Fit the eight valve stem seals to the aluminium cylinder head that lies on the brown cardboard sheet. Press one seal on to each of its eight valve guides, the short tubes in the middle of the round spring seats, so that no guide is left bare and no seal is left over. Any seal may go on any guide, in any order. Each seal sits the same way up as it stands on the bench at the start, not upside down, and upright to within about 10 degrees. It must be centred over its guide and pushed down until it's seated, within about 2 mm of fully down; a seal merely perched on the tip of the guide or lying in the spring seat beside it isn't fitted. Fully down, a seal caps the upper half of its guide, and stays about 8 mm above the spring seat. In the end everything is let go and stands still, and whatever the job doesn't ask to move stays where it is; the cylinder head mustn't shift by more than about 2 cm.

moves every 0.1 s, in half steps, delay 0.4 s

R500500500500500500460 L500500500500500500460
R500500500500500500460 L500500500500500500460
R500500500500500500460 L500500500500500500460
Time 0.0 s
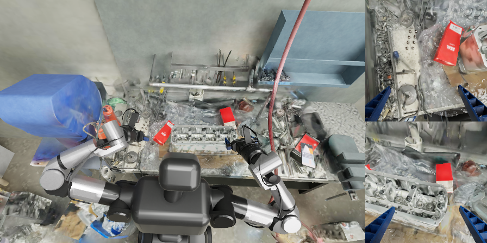C558 R572735377482558579597497524101e613733281 L442740381512584552598500479101e380688311

R500500500500500500460 L500500500500500500460
R500500500500500500465 L500500500500500500465
R500500500500500500481 L500500500500500500481
R500500500500500500495 L500500500500500500494
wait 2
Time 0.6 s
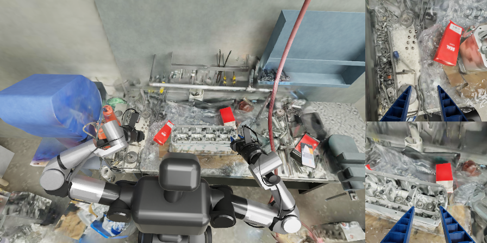C558 R572735377482558579597497524032e613733281 L442740381512584552598500479032e380688311

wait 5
L502504502498500500500e504496504
L507516509490498499500e513484511
L514534518481496496500e529470525
L516552530475492495500e543462537
L513568545471488493500e556458552
L507580560471484495500e570462566
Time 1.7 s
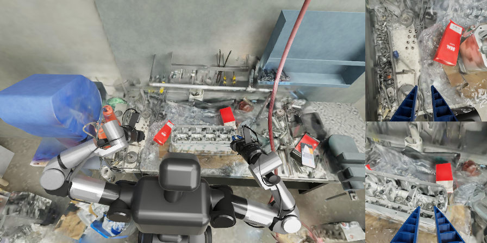C558 R572735377482558579597497524020e613733281 L442740382512585551598499479020e381687312

L498592573476478499500e579472577
L490604584482478500500e587486587
L478610589488478503500e589502588
L468610592495480509500e588518586
L466604588501486512500e584530581
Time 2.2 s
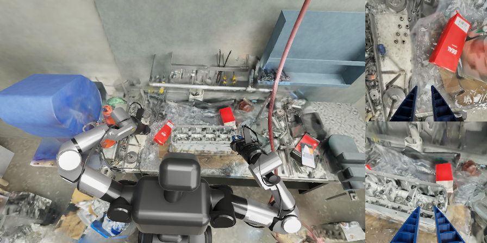C558 R572735377482558579597497524020e613733281 L446756394513594533599490489020e395678324

L467592580506490513500e574538568
L471576566505494511500e561540555
L481556548505496509500e545534539
L487534530505498507500e527522523
L495514511e511508509
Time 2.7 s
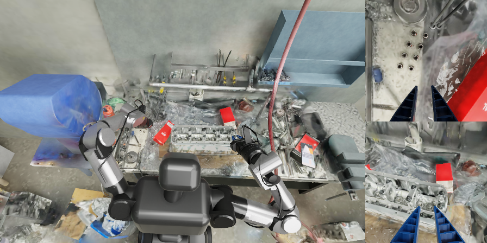C558 R572735377482558579597497524020e613733281 L442782417504595530600495505020e416680345

L496504502
hold
hold
hold
L498516500e501508506
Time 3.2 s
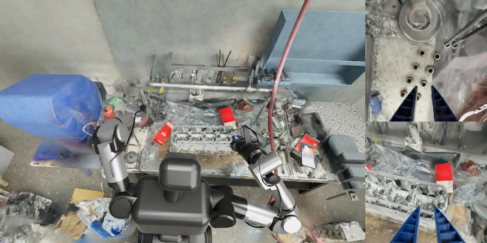C558 R572735377482558579597497524020e613733281 L438791426497594534600500507020e425686353

L498544500e504522516
L498550496e506526517
L498528496e503514510
L500506498
hold
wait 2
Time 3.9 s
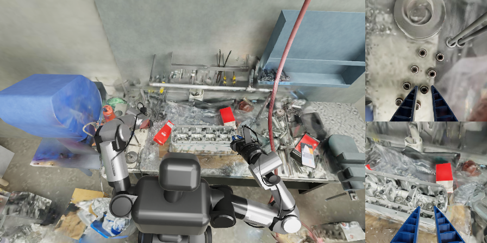C558 R572735377482558579597497524020e613733281 L438798426497594534600500507020e426689355

L500500500500500500480
L500500500500500500480
L500500500500500500489
L500500500500500500489
L500500500500500500489
hold
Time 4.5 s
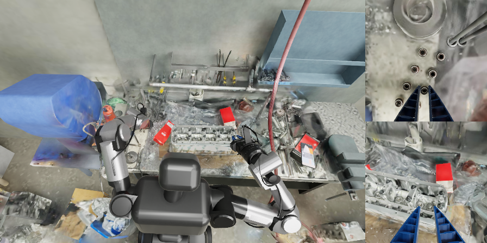C558 R572735377482558579597497524020e613733281 L438799426497594534600500507012e426689355

hold
L500468500
L500436500
L517406494502514498490
L530392484502528498490
L542392477502532498490e455464455
L549396470500532498490e461470458
L555398468500532498490
L557398467502532498490
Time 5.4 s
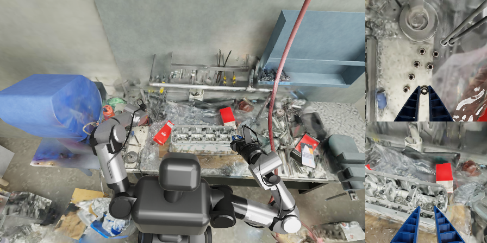C558 R572735377482558579597497524020e613733281 L439785424499594534600501500012e422683350

L534440480502520498490
L511480495
hold
hold
hold
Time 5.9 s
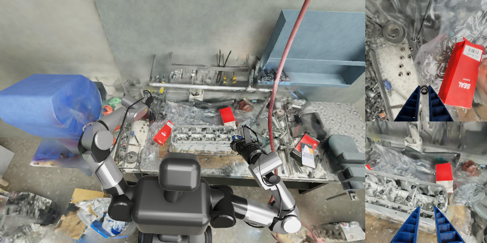C558 R572735377482558579597497524020e613733281 L450760417509594533596501472012e416675340

L579480467500522496490e521484492
L731446375501570494490e570450464
L689452396504556496490e559458469
L677466345502564504490e569454452
L651486330499564506490e566458448
L592490393502540504490e542474463
L510498483502506502490
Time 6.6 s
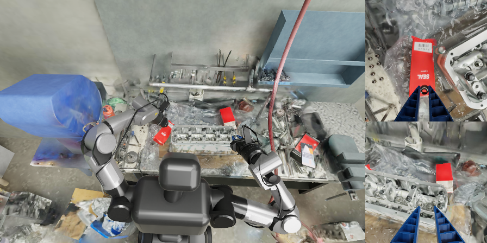C558 R572735377482558579597497524020e613733281 L477753403521593529585498447012e422670336

hold
hold
hold
hold
L500518502e501506510
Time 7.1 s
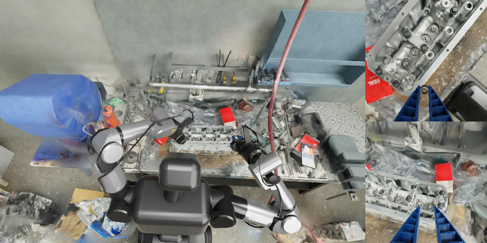C558 R572735377482558579597497524020e613733281 L500750379527594521563500422012e432664329

L501554506e501516530
L504580500e501526544
L505568491e502524538
L505532491e502512518
L504508498
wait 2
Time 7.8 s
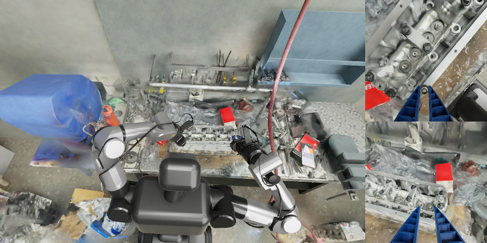C558 R572735377482558579597497524020e613733281 L500760381526594523564501423012e432666333

hold
L502504500
L502506500
L500508498
L500508498
L498508500e492512515
L498508500e488512517
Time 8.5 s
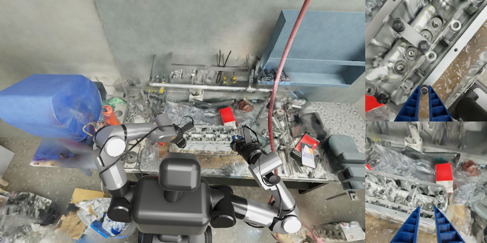C558 R572735377482558579597497524020e613733281 L501763380526594522563500423012e432668336

L502506498
L500504498
L500500500
hold
hold
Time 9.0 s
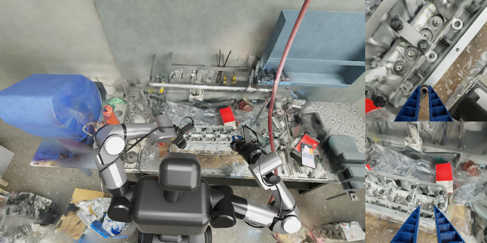C558 R572735377482558579597497524020e613733281 L500765380526594522563500423012e431669337

hold
L500500500500500500514
L500500500500500500509
L500498500500500500505
hold
L500490500
L500482500e485508508
L502450502502492500500e481500496
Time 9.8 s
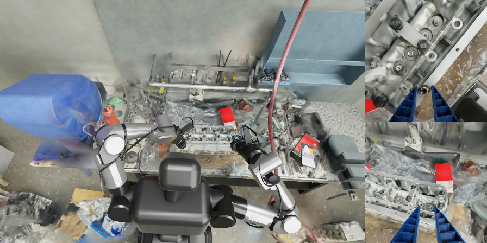C558 R572735377482558579597497524020e613733281 L500765380526594522563500423021e431669338

L502424502500486498500
L485402510502478498500
L466396518502470500500
L452404524502468500500
L442418525502468498500
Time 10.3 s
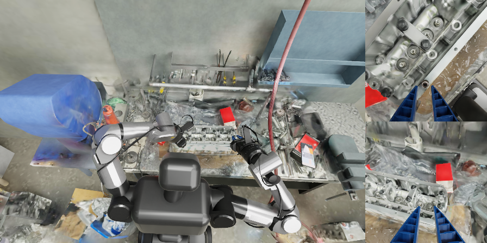C558 R572735377482558579597497524020e613733281 L500758380525594522566500425020e429669337

L464456516502480498500
L491486505
hold
hold
hold
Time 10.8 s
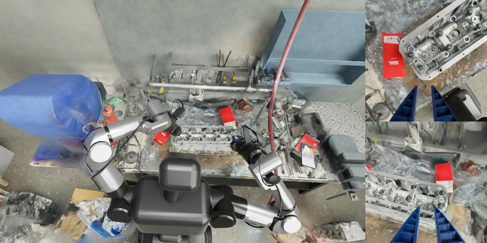C558 R572735377482558579597497524020e613733281 L490736384519594528583500444020e424665330

hold
L494510515498494500500e503502506
L476538551496476496500e507512523
L447580597491454491500e507526545
L406620628489438493500e509540561
L365650636490428497500e510552569
L333662626494426503500e506560570
L312656602497430508500e503564564
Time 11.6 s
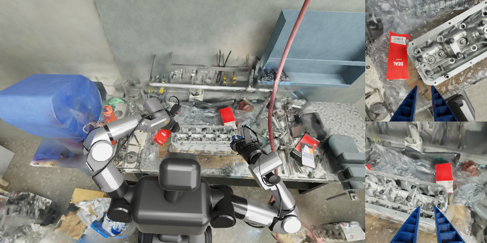C558 R572735377482558579597497524020e613733281 L486740392518594529590496456020e424667332

L317636573502442514500e502560554
L346604546504456514500e501550540
L404562521501476510500e501532524
L461524509500492504500e501514510
L494504503
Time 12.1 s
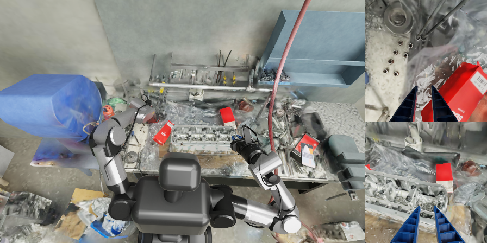C558 R572735377482558579597497524020e613733281 L448777423499595532598495518020e425679347

hold
hold
hold
Re500496502
R500498502497498494500e502484504
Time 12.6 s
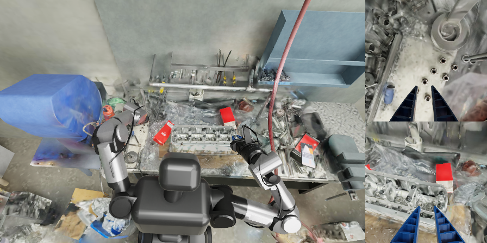C558 R572735377482558579597497524020e613732281 L431788427489594532595500533020e425686352

R500496504493494489500e505466511
R499494506490490483500e506450515
R497494510490488479500e505436522
R491492513487484475500e501424528
R486490516483482474500e494414539
R478490519481480472500e488406550
R466494520480476470500e478404557
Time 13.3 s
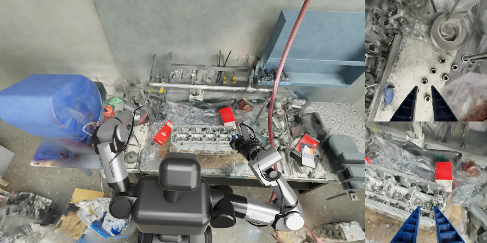C558 R571734378483564575595490530020e614724284 L431788427489594532595500533020e425685352

R454498521478472468500e467406566
R442502523476468469500e457410577
R432508524476466471500e445416583
R422516521475466473500e433426586
R411524516475464475500e424436589
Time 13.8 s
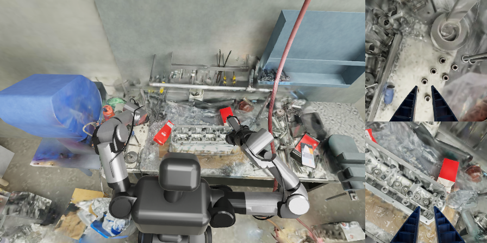C558 R565732383488578561582473551020e610702296 L431788427489594532595500533020e425685352

R401532511475462477500e416450590
R398540506473462479500e410464589
R395548498474462483500e407478585
R396552490474464485500e408490577
R401554483474466487500e409500569
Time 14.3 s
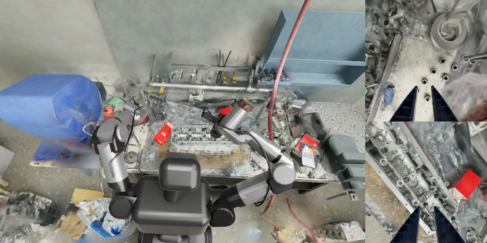C558 R545736388493592539552470580020e594683317 L431788427489594532595500533020e425685352

R409554478477468491500e416508560
R418550473479472492500e425512549
R428544472481476494500e434514540
R443536474484480498500e447516530
R459528481488486497500e462512520
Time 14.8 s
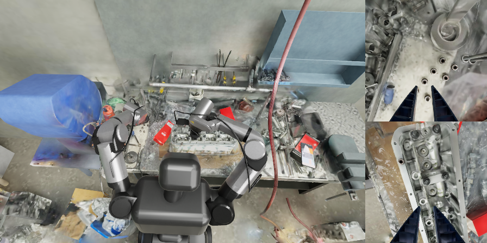C558 R518748385498599515518486597020e571678337 L431788427489594532595500533020e425685352

R477516489494492499500e477508513
R489506495e493504505
hold
hold
hold
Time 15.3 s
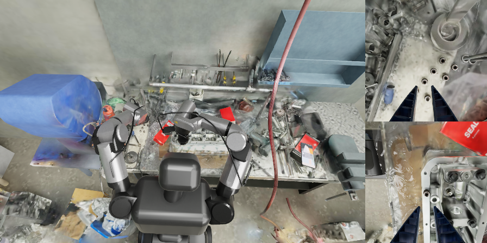C558 R504757379500600501500499600020e557681345 L431788427489594532595500533020e425685352

hold
R496516502e497510508
R488544503e494526521
R486550502500502500500e493530523
R492528497e495518513
R498508498
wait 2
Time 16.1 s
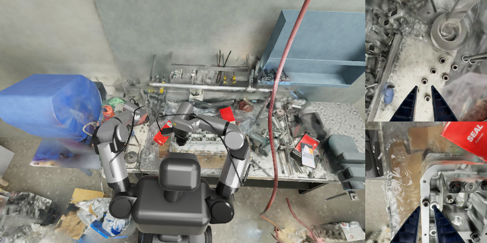C558 R501762380500600501500499600020e556684347 L431788427489594532595500533020e425685352

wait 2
R500500500500500500480
R500500500500500500480
R500500500500500500489
R500500500500500500489
R500500500500500500489
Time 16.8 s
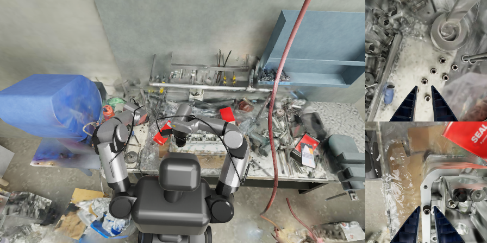C558 R501765380500600501500499600016e556686349 L431788427489594532595500533020e425685352

hold
hold
R500450500
R500400500
R494424505
R494476505e490480487
Re491488493
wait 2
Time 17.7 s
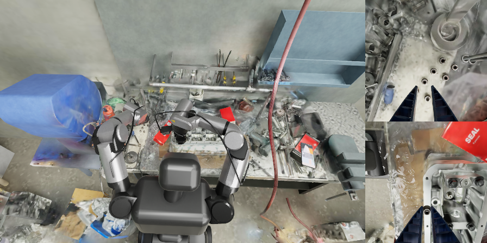C558 R501754380500600500500500600012e555683347 L431788427489594532595500533020e425685352

hold
R506500503e500498498
R526500513500500498490e506496495
R552500528500500496490e515492490
R577500539e524490485
R598498545500504496490e534488480
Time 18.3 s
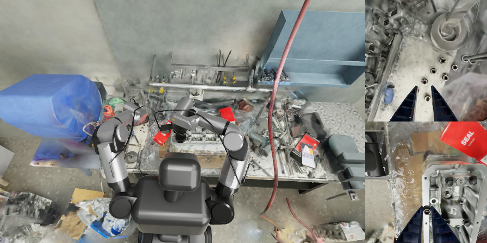C558 R501752380500600501500499600012e555681345 L431788427489594532595500533020e425685352

R618496547500504496490e538488478
R630496541e543488473
R639494536e547488470
R640494528e547490468
R637496518e545494469
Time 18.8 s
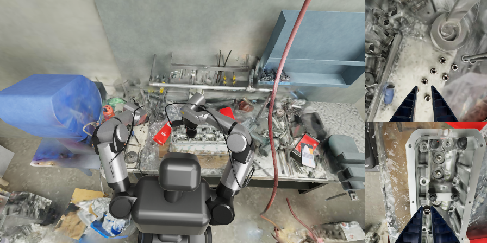C558 R518753388502600500498500600011e560679342 L431788427489594532595500533020e425685352

R630498507500506502490e545496469
R615500501500504504490e541498469
R596502497502504504490e533498474
R572502494e526498479
R542500495500502502490e515500486
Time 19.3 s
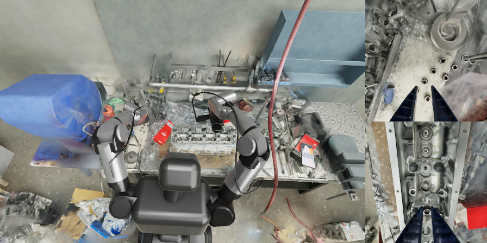C558 R553752395503600499498501600012e571677335 L431788427489594532595500533020e425685352

R516498498e506500495
R504498500
hold
hold
hold
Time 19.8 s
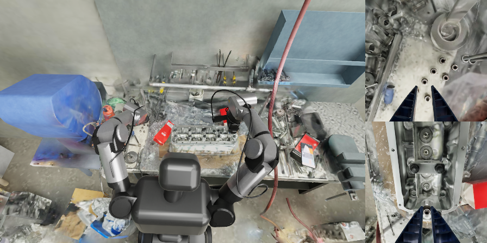C558 R571752394501600500500500600012e578677330 L431788427489594532595500533020e425685352

R502530502e510510503
R504592502e528534513
R501636494e542554519
R494614487e534548516
R493554491e515522506
R496512498
hold
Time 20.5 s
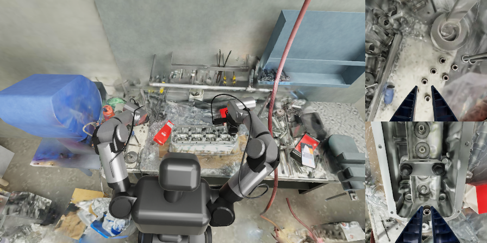C558 R572764396501600501500499600012e581680331 L431788427489594532595500533020e425685352

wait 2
R498504500
R498508500
R500510498
R500510498
R502510498
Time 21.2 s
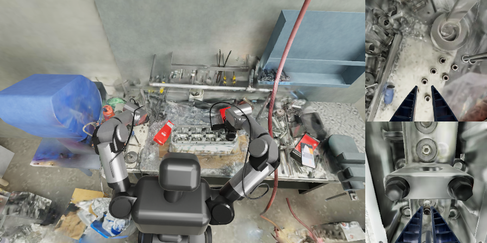C558 R572774394500600500500500600012e585685333 L431788427489594532595500533020e425685352

R502510498
R502510498
R502510498
R502508498
R502506498
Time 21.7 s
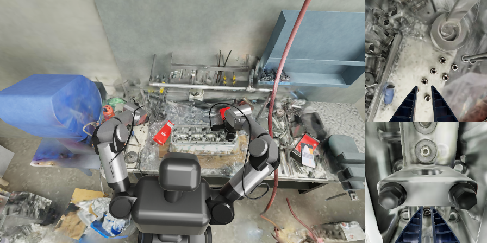C558 R571776394500600500500500600012e585686334 L431788427489594532595500533020e425685352

R502506498
R502504498
R502504498
R502504498
R502504498
R502504498
R502502498500500500514
R502500498500500500510
R502498498500500500506
hold
R502492498
R500484498
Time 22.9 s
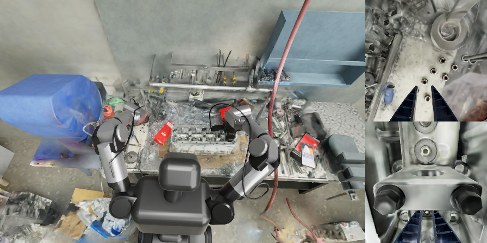C558 R571777394500600501500499600015e585686334 L431788427489594532595500533020e425685352

R500446498
R500412500
R499386508
R499380506
R497426506e475472493
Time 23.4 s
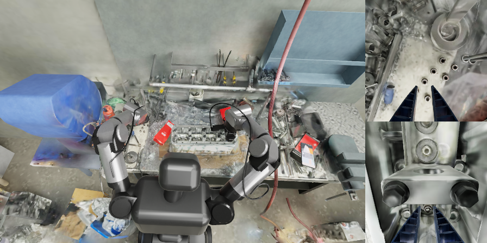C558 R572774394500600500500500600019e585685333 L431788427489594532595500533020e425685352

R497476506e483484496
R504498500
hold
hold
hold
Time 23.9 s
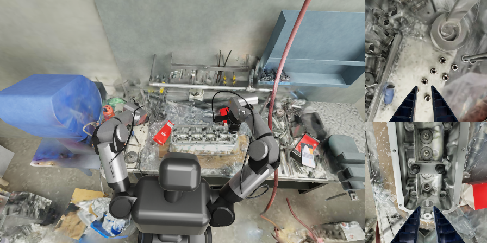C558 R571752394499600500499500600020e581679330 L431788427489594532595500533020e425686353

hold
L498522502e503512510
L498564500e505534524
L495578494e503540526
L499546492e502524514
L502512498
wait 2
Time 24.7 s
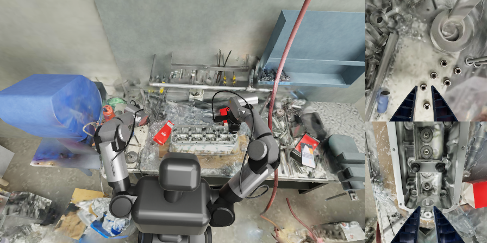C558 R572752394500600500500500600020e581678330 L431795428489594533594499533020e426688354

hold
L500502500500500500480
L500500500500500500480
L500500500500500500489
L500500500500500500489
L500500500500500500489
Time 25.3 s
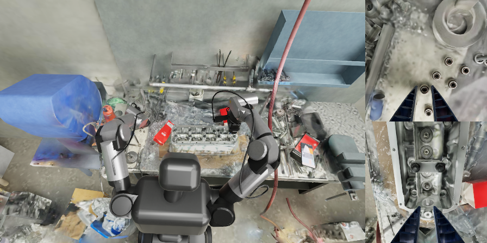C558 R572752394500600500500500600020e581678330 L431799427489594532595500532016e426691356

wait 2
L500468500
L500436500
L516404496502514500490
L529392487502528500490
L544392477502532498490
L551396470500532498490
L555398468500532500490
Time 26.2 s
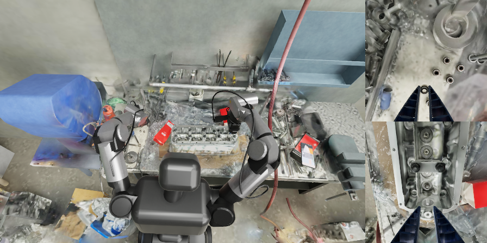C558 R572752394500600500500500600020e581678330 L431790427489594532595501531012e424687353

L555398470502532498490
L532440482502518498490e479488478
L511480495e487500495
L500504496
hold
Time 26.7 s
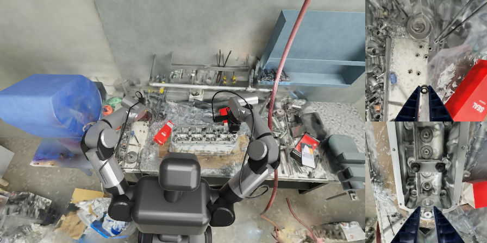C558 R572752394500600500500500600020e581678330 L442764420498594533600501502012e418676342

hold
hold
hold
L543490487500514498490e510494497
L641470446502546496490e533476486
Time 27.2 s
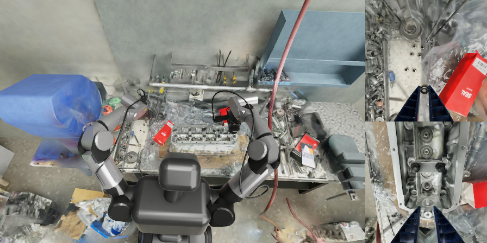C558 R572752394500600500500500600020e581678330 L445759418501594534600500497012e417674339

L736450384502582496490e559458469
L758450329502598498490e571452456
L706468317502588502490e565458452
L619486365503560506490e544472465
L544496443500524504490e520488484
L507498489
hold
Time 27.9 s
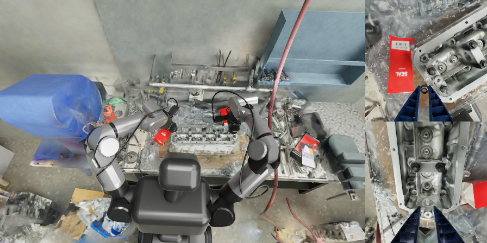C558 R572752394500600500500500600020e581678330 L490751392522594527581498442012e427667334

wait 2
L500526504e505506509
L505576506e510518531
L502592496e511524539
L501552490e505514522
L503512494
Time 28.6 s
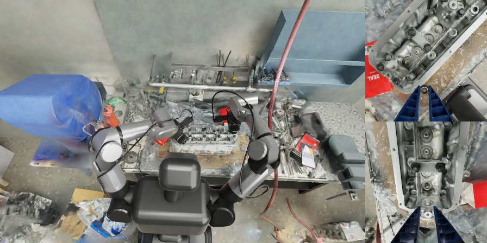C558 R572752394500600500500500600020e581678330 L500750380525594524570500428012e432665330

hold
hold
hold
L500504500
L500506498
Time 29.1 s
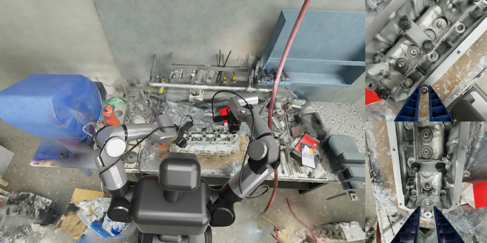C558 R572752394500600500500500600020e581678330 L500762380524594523570500428012e433667335

L500508498
L498508500
L498508500e491510513
L498508500e488512516
L500506498
L500506498
L500504498
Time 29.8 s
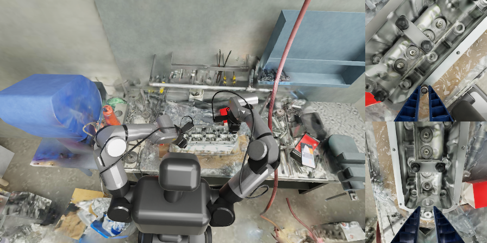C558 R572752394500600500500500600020e581678330 L501764380524594524570500428012e433668335

L500500500
hold
hold
hold
L500500500500500500514
